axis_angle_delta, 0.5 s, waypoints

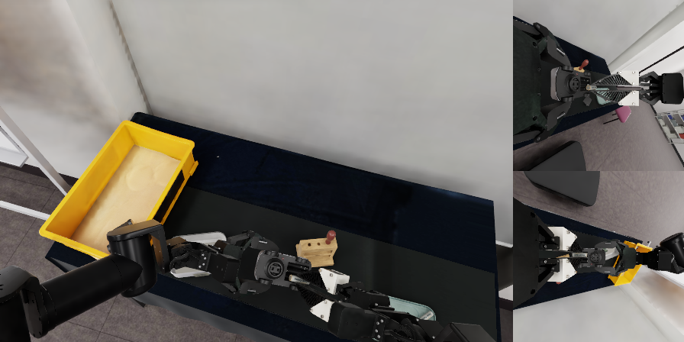R 437 -7 208, 32 63 -71, 90 4 44, 13. L 452 61 194, 29 -79 -53, -90 -5 -43, 76. Camera 179 20 1058, 51 17 -84, 31 -95 0

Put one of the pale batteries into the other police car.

right position: 0.4 0.9 -1.5; rotation: -0.87 -0.29 0.39 0.1; gripper: 0.0
left position: 0.0 0.0 0.1; gripper: 3.6
